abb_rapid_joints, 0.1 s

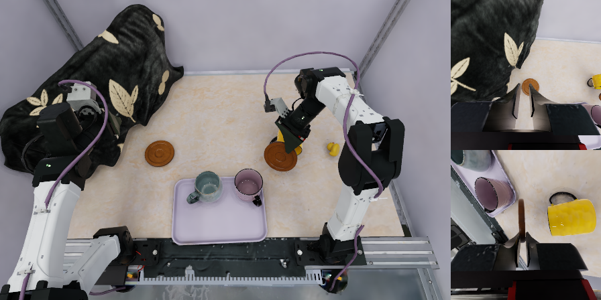R joints 9 109 93 -81 -29 -50, 296 -197 139, -19 46 -87, 80 -44 -41, 12. L joints 6 51 51 -21 9 -2, 316 313 269, 93 -6 -37, -3 -99 10, 20. Camera -113 -17 855, 49 2 -87, 0 -100 -2
T_ROB_R: MoveAbsJ [9.1,109.1,93.5,-81.0,-28.9,-49.6], vmax, fine, tool0;
T_ROB_R: g_MoveTo 11.7;
T_ROB_L: MoveAbsJ [6.0,51.3,50.8,-20.6,9.2,-1.8], vmax, fine, tool0;
T_ROB_L: g_MoveTo 19.7;

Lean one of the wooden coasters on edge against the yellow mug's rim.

T_ROB_R: MoveAbsJ [8.0,103.7,90.5,-76.0,-27.3,-56.8], vmax, fine, tool0;
T_ROB_R: g_MoveTo 0.0;
T_ROB_L: MoveAbsJ [6.7,50.7,49.5,-20.7,8.7,-1.4], vmax, fine, tool0;
